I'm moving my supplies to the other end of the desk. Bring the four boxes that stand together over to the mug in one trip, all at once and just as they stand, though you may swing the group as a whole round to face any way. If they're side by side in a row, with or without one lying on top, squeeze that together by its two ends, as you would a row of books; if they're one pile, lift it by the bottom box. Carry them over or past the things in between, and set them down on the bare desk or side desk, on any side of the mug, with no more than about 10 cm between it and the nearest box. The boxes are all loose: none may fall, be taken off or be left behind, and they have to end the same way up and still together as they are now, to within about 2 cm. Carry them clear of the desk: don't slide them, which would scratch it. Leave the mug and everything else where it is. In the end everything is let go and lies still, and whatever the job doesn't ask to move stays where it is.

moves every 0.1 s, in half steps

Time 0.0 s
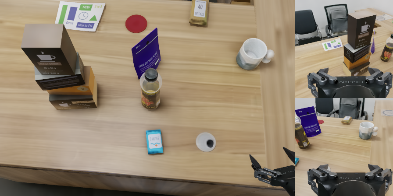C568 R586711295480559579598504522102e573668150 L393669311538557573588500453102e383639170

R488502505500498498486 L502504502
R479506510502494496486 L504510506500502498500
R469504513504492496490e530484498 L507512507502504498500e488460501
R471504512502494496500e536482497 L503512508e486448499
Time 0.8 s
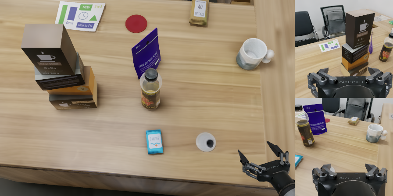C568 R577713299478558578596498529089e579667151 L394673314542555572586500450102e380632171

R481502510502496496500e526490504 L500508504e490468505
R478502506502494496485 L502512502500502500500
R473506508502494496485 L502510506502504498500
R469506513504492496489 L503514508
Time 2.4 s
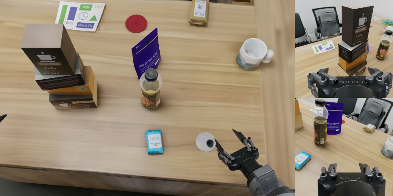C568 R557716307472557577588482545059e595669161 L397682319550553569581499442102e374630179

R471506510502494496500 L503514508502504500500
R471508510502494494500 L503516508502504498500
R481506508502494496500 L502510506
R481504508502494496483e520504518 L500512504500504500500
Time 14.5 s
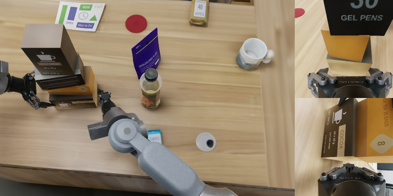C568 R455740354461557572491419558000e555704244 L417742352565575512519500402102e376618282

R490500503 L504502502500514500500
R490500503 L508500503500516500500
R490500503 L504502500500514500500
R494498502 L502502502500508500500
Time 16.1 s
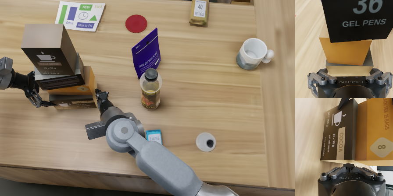C568 R453740355460556572491419558000e554704246 L421742352566575505508500400102e379619286

R498500500 L512500499
L508500497500502500478
L504500498500502502478
L502500500500502500482
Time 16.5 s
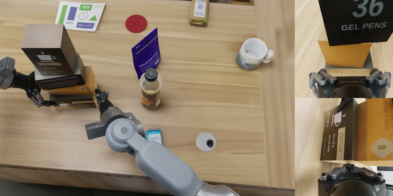C568 R453740355460556573491419558000e554704246 L421742352566575504507500400098e379619287

L502500500500502500482
L502500500500500500482
R496498498 L504500500
R492498497 L508498499
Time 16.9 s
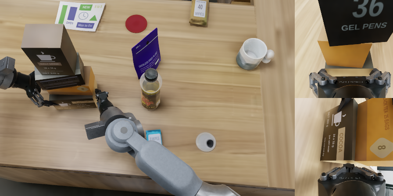C568 R453740355461557573492419558000e554704247 L421742352565576504507500400098e380619287

R490496497 L510498499
R486496495502496500500 L512498501502502498490
R483496493 L514496501
R481494491 L516496501
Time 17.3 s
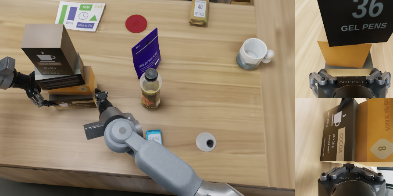C568 R452741355462556573491419558000e555703248 L421742352565576504507500400098e379618287

R479494490 L518494501
R477492488500494502500 L522494502
R473490486500494502500 L526492502502502494490
R473490486500494504500 L526492502502502494490
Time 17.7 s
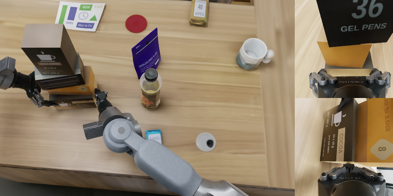C568 R452741355462557573491419558000e555703250 L421742352565576505507500400098e379618286

R473490486500494504500 L526492502502502494490
R473490486500492502500 L526492502
R475490486500492502500 L526492502
R475490486500492504500 L526492502
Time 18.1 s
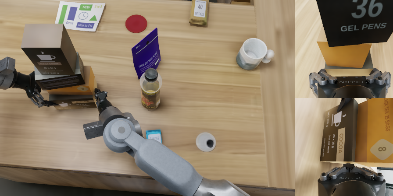C568 R452741355462557573491419558000e555703250 L421742352565576505507500400098e379618286

R475490486500494504500 L526492502
R475490486500494504500 L526492502
R475490486500494504500 L526492502
R475490486500494502500 L526492502
R473490486500494502500 L526492502
R473490486500494504500 L526492502
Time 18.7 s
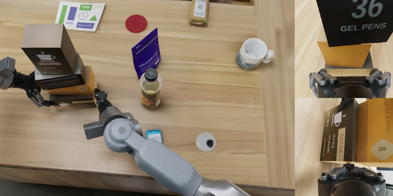C568 R452741355462556573491419558000e556703250 L421742352565576505507500400098e379618286

R475490486498494504500 L526492502
R475490486498494504500 L526492502
R475490486500494504500 L526492502
R473490486500494504500 L526492502
R475490486500494502500 L526492502
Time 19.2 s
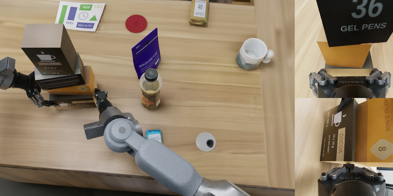C568 R452741355462556573491419558000e556703250 L421742352565576505507500400098e379618286

R475490486500494502500 L526492502
R473490486500494504500 L526492502
R473490486500494504500 L526492502
R475490486498494504500 L526492502
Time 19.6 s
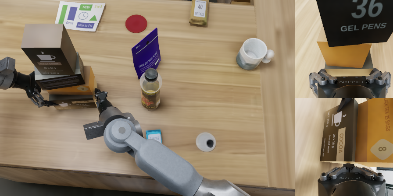C568 R452741355462556573491419558000e556703250 L421742352565576505507500400098e379618286

R475490486498494504500 L526492502
R475490486500494502500 L526492502
R475490486 L526492502
R473490486500494504500 L526492502
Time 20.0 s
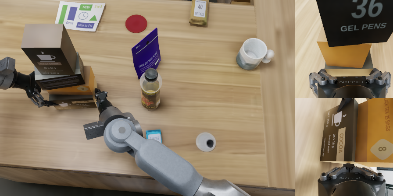C568 R452741355462556573491419558000e556703250 L421742352565576505507500400098e379618286

R471480486500494504500 L531484506502504494490
R467468487500494506500 L535474507502504494490
R463458487502492506500 L537466509503504492490
R463448489502492506500 L537458511503504492490
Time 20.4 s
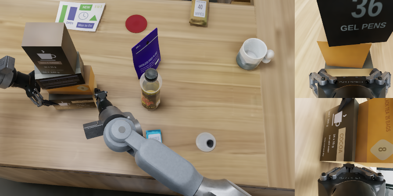C568 R452739355462557573491419558000e556702251 L421741352565576504507500400098e379617286

R463442487502492506500 L537452509503504492490
R465440487504492506500 L539450509503504492490
R465444485504492506500 L539454507503502492490
R470456474502492506500 L544464498503502492490
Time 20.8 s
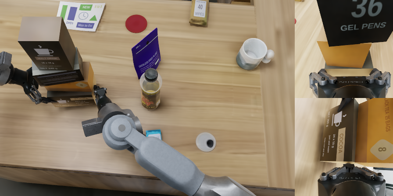C568 R453733355462557573491419558000e556702252 L422735352565576505507500400098e377614284

R477462466502492506500 L551470490503504492490
R481466461502492506500e502510470 L555474483501504492490
R481466459502490506500e499512466 L557472483501504492490
R481468461501490508500 L557472483503502492490
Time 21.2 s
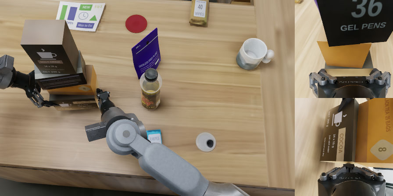C568 R456732351462557573490419558000e559703247 L425734348565576504507500400098e375612280

R481466463503492508500 L557470485503502492490
R481466461502492506500 L557470483503504492490
R481466461502492506500 L557470485503504492490
R473470468502490506500e490508473 L551472490503504492490
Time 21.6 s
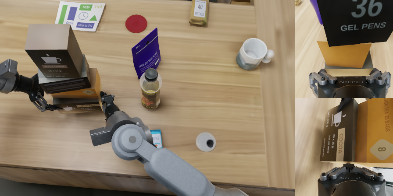C568 R459731347462556573490419558000e562704244 L429732344565576505507500400098e373610277

R473472470502490506500e487510469 L548474492501504492490
R477470470500492506500 L547474490501504492490
R480468472500492506500 L548472492504502494490e489500483
R482470473502492506500 L546474492504502494490e489500483
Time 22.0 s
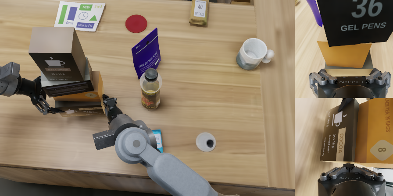C568 R462730345461557572490419558000e563705240 L431732341565576505508500400098e371610275

R482470477502494506500e494506476 L546474494503502492490
R480470480502494506500e490506475 L544474496503504492490
R478472478501494508500 L540476497504504494490
R478474480502492506500 L538476497504502494490
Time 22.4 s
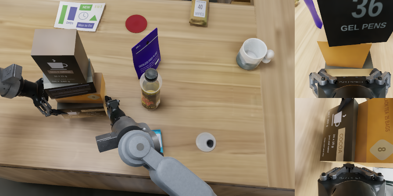C568 R464729343461557573490419558000e563706236 L433731340565576505508500400098e370609273

R480474480502492506500 L538478495504502494490
R478474480502492506500 L536478495502502494490
R478476482502494506500e491504483 L534478495502504494490
R478476482502494504500e489504483 L532478497502504494490
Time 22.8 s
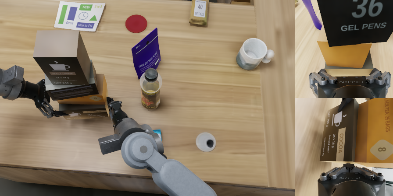C568 R465729342461556573490419557000e565706234 L435730338565576505508500400098e369609271

R478476482500494506500 L532480495504502494490
R481476484500494506500 L532480497504502494490
R483476483500494506500 L532480495502502494490
R483478483502494504500 L532480495502502494490
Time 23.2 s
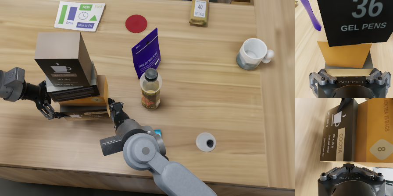C568 R466728340461557572490419558000e565706232 L436730337565576505508500400098e369609270

R483478483502494504500 L532480495502502494490
R483478483502494504500 L530480496502502494490
R483480483502494504500e493502485 L528480498502504494490
R479480486502494504500e489502487 L526482500504504494490
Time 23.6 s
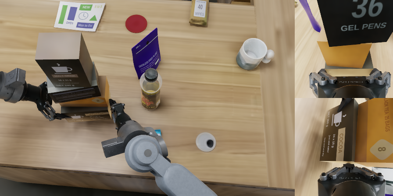C568 R468727339460556573490419557000e566706231 L437729336565576505508500400098e368609269

R477482488500494506500 L524484502504504496490
R477482492500494504500 L524482502504502496490
R477480492502496504500 L524482502502502494490
R477480492502496504500 L524482504502502494490
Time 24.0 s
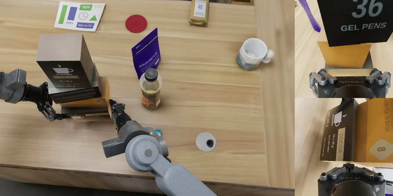C568 R468728339460557572490419558000e565707230 L437729336565576505508500400098e368609269

R477480490502496506500 L522482504502502494490
R475480492502494506500 L522482504502502494490
R475480492502494504500 L522482504504502494490
R477480492502494504500 L524482504504502494490
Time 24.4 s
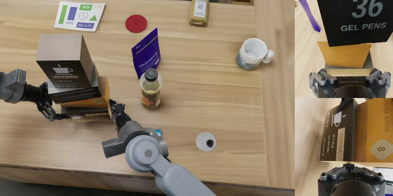C568 R468727339460557572490419558000e565707230 L437729336565576506508500400098e368609269

R477482492502496504500 L524482504502502494490
R477482490502496504500 L522482504502504494490
R477482490500494504500 L522482504502504494490
R477482492500494504500 L522482504504502494490
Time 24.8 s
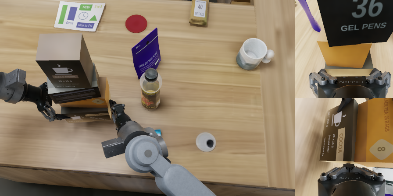C568 R467728339460557572490419558000e565707230 L437730335565576505508500400098e368609269

R477480494502496504500 L524482504504502494490
R477480492502496506500 L524482504504502494490
R477482492502496506500 L524482504502504496490
R477482492502494504500 L524482504502504496490
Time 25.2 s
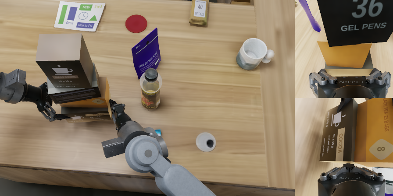C568 R468728339460557572490419558000e565707230 L437730336565576505508500400098e368609269

R477482492502494504500 L524482504504502494490
R477480492502494504500 L522482504504502494490
R477480492502494504500 L522482504504502494490
R477482492502494504500 L524482504502504494490
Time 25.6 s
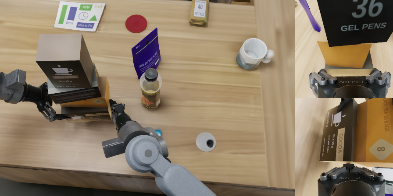C568 R468728339460557572490419558000e565707230 L437730336565576505508500400098e368609269

R477482492502496504500 L524482504502504494490
R477482492502496504500 L522482504502504494490
R477482492502494504500 L522482504504502494490
R477482492502494504500 L524482504504502494490
